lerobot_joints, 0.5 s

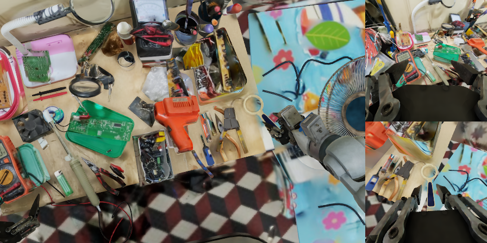R joints -94 31 26 108 39 -31 -10, 353 -329 57, 48 26 -84, 47 -88 0, 40. L joints 121 -72 -71 -135 -25 29 32, 294 334 246, 77 -22 -60, -27 -96 0, 101. Camera 259 -48 1059, 14 -3 -99, -22 -98 0
{"right_j1.pos": -94.1, "right_j2.pos": 31.3, "right_j3.pos": 26.3, "right_j4.pos": 107.6, "right_j5.pos": 39.5, "right_j6.pos": -30.8, "right_j7.pos": -10.5, "right_grip.pos": 39, "left_j1.pos": 121.5, "left_j2.pos": -71.5, "left_j3.pos": -71.1, "left_j4.pos": -134.8, "left_j5.pos": -24.6, "left_j6.pos": 29.0, "left_j7.pos": 32.3, "left_grip.pos": 100}

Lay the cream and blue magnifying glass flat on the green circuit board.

{"right_j1.pos": -88.2, "right_j2.pos": 31.4, "right_j3.pos": 18.9, "right_j4.pos": 103.3, "right_j5.pos": 40.0, "right_j6.pos": -28.4, "right_j7.pos": -8.8, "right_grip.pos": 34, "left_j1.pos": 121.5, "left_j2.pos": -71.5, "left_j3.pos": -71.1, "left_j4.pos": -134.8, "left_j5.pos": -24.6, "left_j6.pos": 29.0, "left_j7.pos": 32.3, "left_grip.pos": 100}
